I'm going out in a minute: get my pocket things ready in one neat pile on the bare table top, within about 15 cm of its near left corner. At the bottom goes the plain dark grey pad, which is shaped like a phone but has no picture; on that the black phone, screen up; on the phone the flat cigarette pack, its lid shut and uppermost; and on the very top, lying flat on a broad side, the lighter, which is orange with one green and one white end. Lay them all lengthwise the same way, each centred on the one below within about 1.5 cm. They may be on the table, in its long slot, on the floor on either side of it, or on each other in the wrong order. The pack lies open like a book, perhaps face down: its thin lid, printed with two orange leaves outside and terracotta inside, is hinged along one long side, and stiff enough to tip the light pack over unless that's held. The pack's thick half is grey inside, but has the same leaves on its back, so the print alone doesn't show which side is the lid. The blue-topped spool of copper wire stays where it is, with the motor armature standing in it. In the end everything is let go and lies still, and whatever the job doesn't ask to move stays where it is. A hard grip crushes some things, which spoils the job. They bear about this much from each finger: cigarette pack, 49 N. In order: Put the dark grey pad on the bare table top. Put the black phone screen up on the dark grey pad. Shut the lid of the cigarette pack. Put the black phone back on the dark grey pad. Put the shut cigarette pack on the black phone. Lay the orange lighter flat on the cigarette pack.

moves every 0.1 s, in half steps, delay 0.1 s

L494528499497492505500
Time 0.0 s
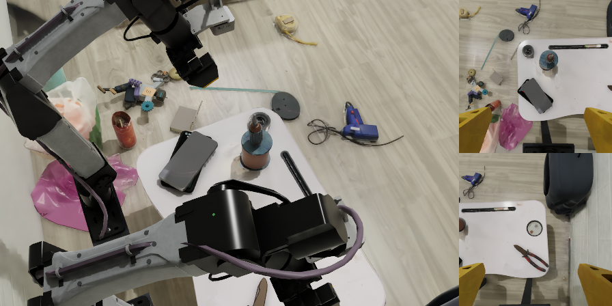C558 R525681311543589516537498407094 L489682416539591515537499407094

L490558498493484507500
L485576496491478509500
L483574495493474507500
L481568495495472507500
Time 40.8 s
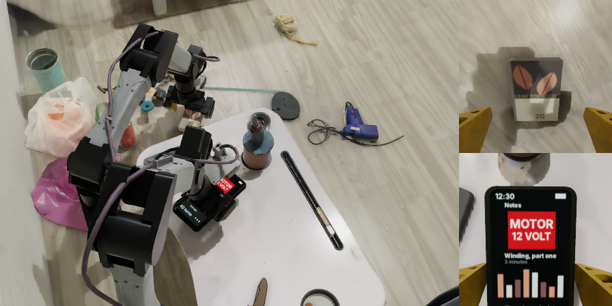C558 R487760379524594522572497430083 L470824492503600505596498471093

L502496502
hold
L500496502
L500496502
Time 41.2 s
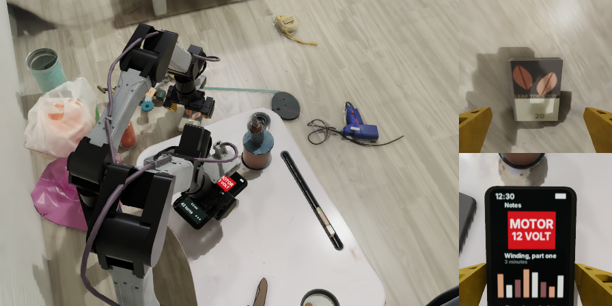C558 R488760379525594521571497430083 L470824491503600505596498471093

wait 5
L500496502
L500496502
hold
hold
hold
hold
R498502500500498500505 L498524498
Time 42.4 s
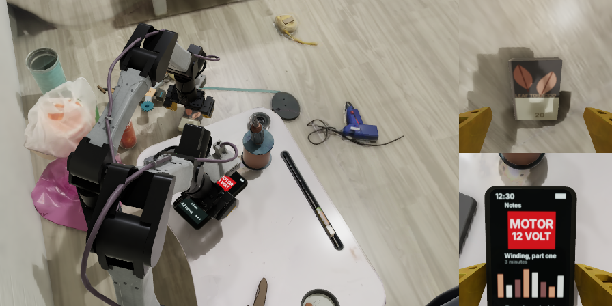C558 R488760379525594521571497430083 L470823492503600505596498471093

L494548499498498500500
L495562497
L495578493
L488584478494498501500
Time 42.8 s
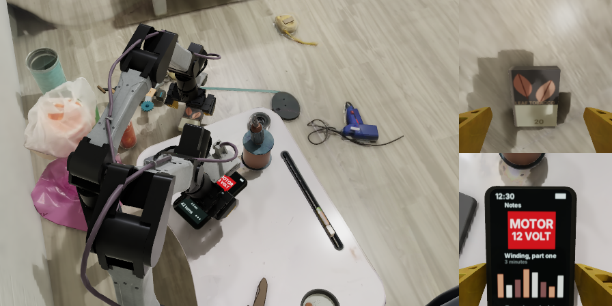C558 R488760379525594521571497430083 L471825494504600507596498471093

L488578476494498503500
L491560483496498501495
L495544493498498500495
L495538493498498500489
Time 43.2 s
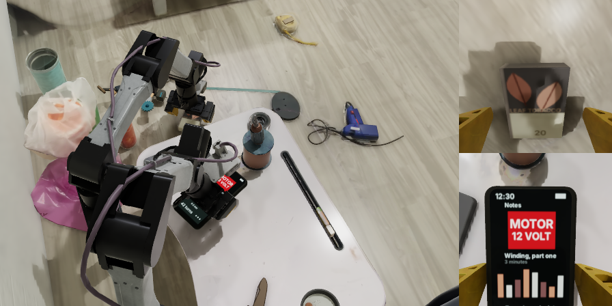C558 R488760379525594521571497430083 L471830492504600505596498471089

L494540491498498500489
L492542485496498501489
L491542483496498501489
L491538483496498501489
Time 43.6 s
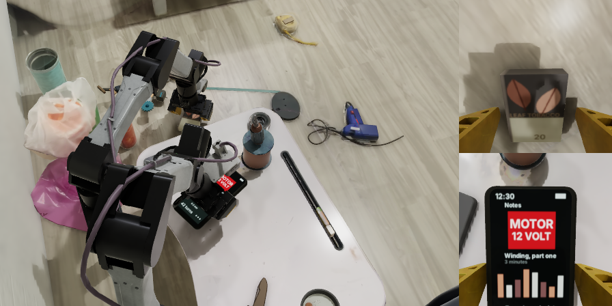C558 R488760380525594522572497430083 L471831493504600506596498471072

L492526487496498501489
L498510498500498500489
L501498506502498500489
L501500504500500500495
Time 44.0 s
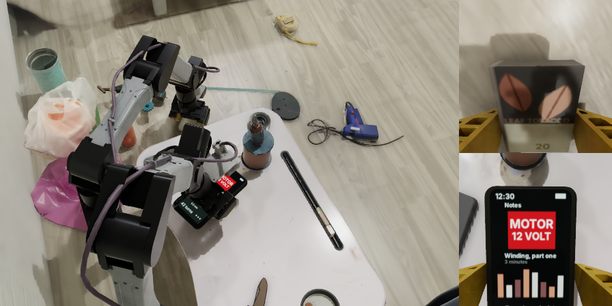C558 R488760380525594522572497430083 L470835491503600504596498471063

L500500502500500500495
L498470498500500498495
L494440491500502498505
L495434493
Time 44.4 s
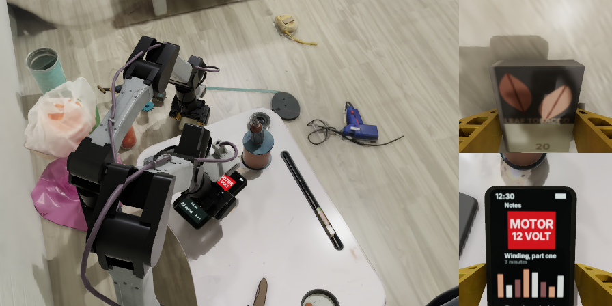C558 R488760380525594522572497430083 L469835489503600503596498472063

L493412507506508489500
L490396516513516480500
L481388509512522474500
L480388503511528470500
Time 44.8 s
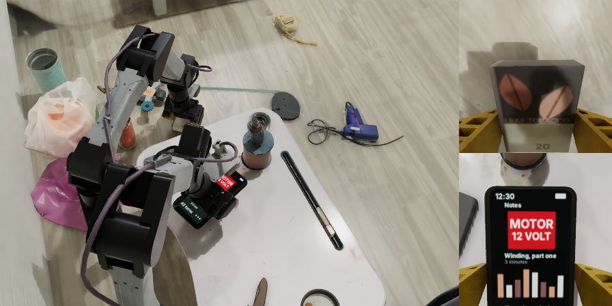C558 R488760380525594522572497430083 L464825487508600505595494470063

L483394495511532468500
L486398488511534466500
L488398488513536464500
L488394490514536463500
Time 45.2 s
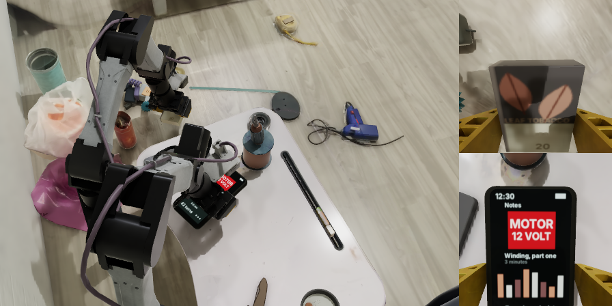C558 R488760380525594522572497430084 L457814485522597507590482461063

R485502523500510502500 L488390490516538463500
R469500547500518502500 L488386490516538463500
R460498569502526502500 L488386488518538463500
R464494583506534499500 L487386482516538463500
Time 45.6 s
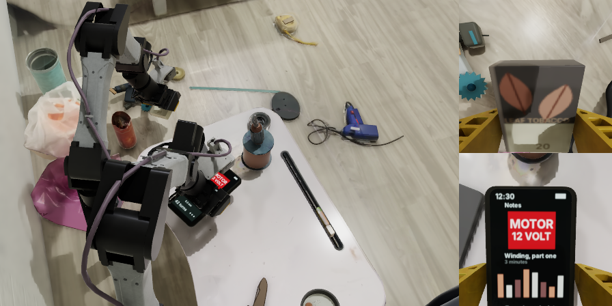C558 R481761384523595519571497429084 L450801484538592508582471450063

R471490584508538499500 L488388478516538463500
R474490581506540497500 L488390478518538461500
R474492581506540497500 L489388480522536460500
R474492581508542497500 L487386480524536460500
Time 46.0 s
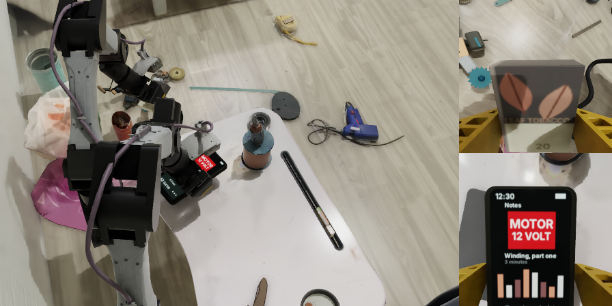C558 R473760397524596516561498421084 L444789480552585504570460441063

R474494581508540497500 L485386480525536464500
R474496579508540497500 L482386487529536467500
R485520559507532495500 L477394496536534482500
R496544541507526495500 L470398501542532495500
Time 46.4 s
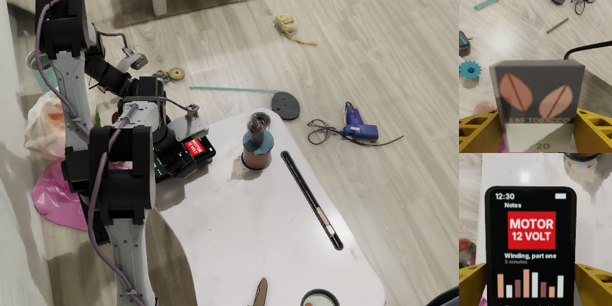C558 R466761409526596514549500413084 L438778473563577498556452433063

R509542517503518493500 L471410482535526517500
R514528512503514493500 L471428454525520532500
R514506512503510493500 L470450428515514544500
R514498512505508493500 L465464420510512549500
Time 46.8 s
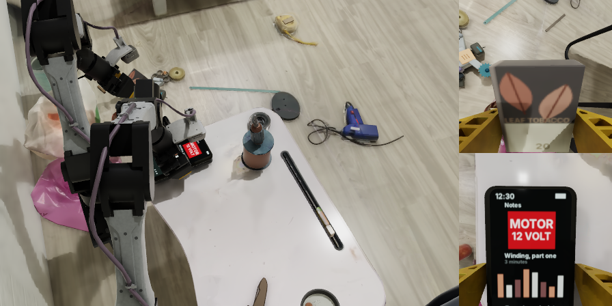C558 R466767410526596513544500410084 L433767468553585503555468423063

R514498510503508491500 L464470425508510549500
R514500510503506491500 L469474434507510545500
R514500510501506492500 L477478443506510540500
R513500508501506494500 L488484461504508528500
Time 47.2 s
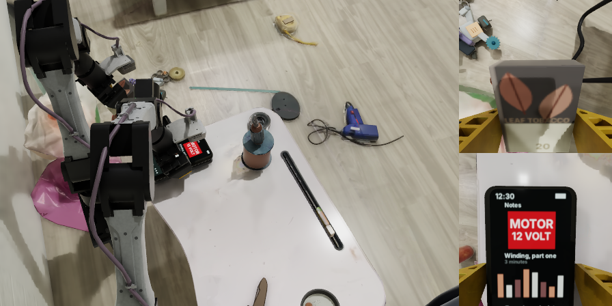C558 R466767410527595513544500410084 L428764457532595504560483422063

R511500508501506494500 L491486467503508522500
R509498503 L495486468503506520500
R506498501 L497484466503506518500
L500482472504506515500
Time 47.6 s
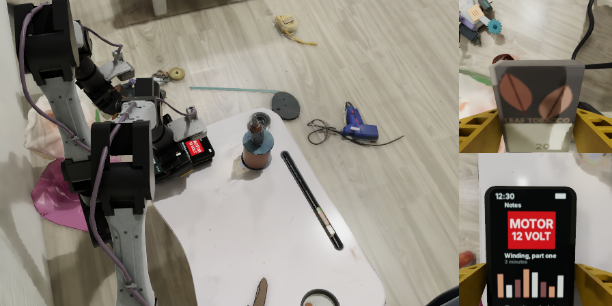C558 R467767412530595513541500409084 L425763453521598503560489421063

L500484474504506514500
L502486473504506514500
L502486473504504514500
L502486475504504512500
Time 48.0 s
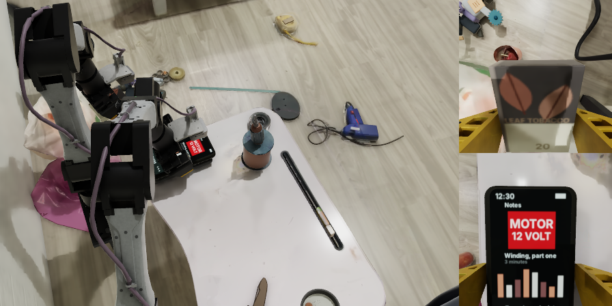C558 R467767412530594513541500409084 L424762451514599503560494420063

L503488481503504508500
L506490485503504506500
L510492486
L512492486
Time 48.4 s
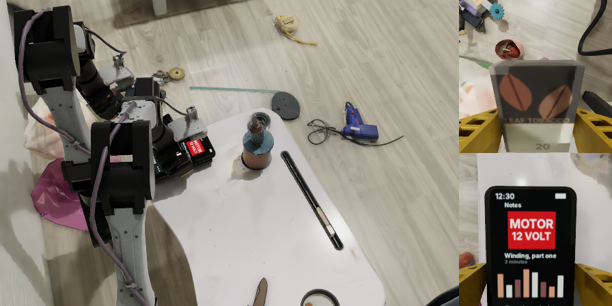C558 R467767411530594513541499409084 L423762450510599503560497420063

L512492488
L512490488
L509492493
L505496495
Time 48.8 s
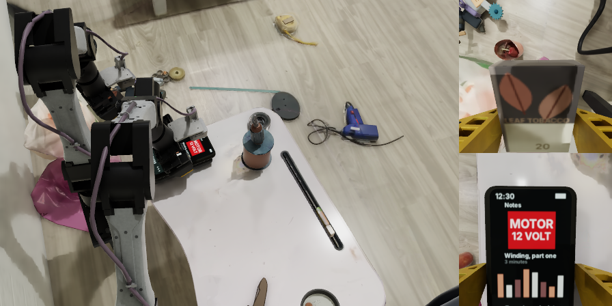C558 R467767411530594513541499409084 L424761449510599505559498419063

L503500495
L504500497
hold
hold
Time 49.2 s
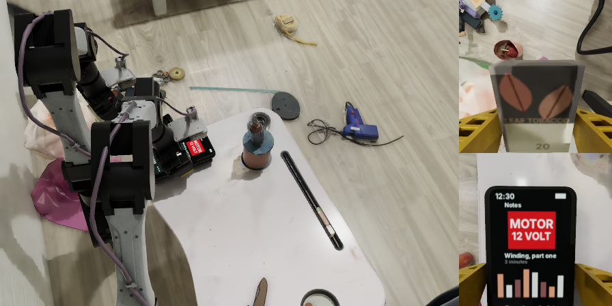C558 R467767411530594513541499409084 L424761448510599505558498419063

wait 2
R491514497498498502500
R485526494494498503500
R487530492494498503500
R487528492494498503500
R487516496496498503514
R490510498498498502511
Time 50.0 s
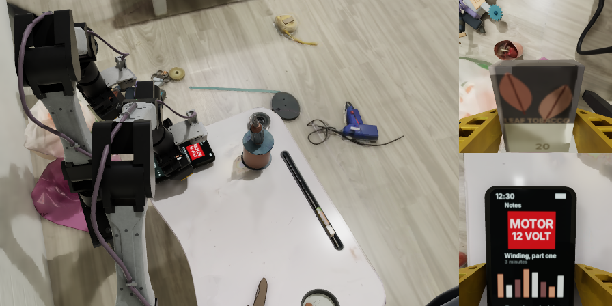C558 R467770411530595511541497409086 L424761448510599505558498419063

R489510496498498502507
R489512492
R489512492
R489512492
R489486506505500503500
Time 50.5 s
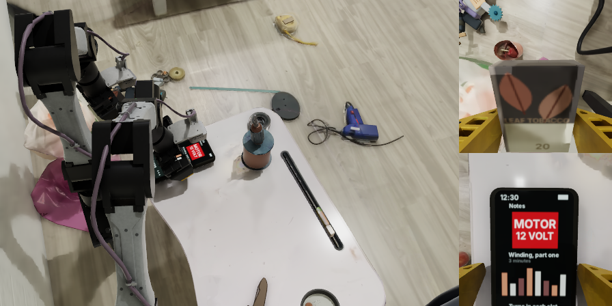C558 R467770411530595511542498409093 L424761448510599505558498419063

R493460521510500502500
R496438515509500503500
R497416509507500503500
R502404502507498503500
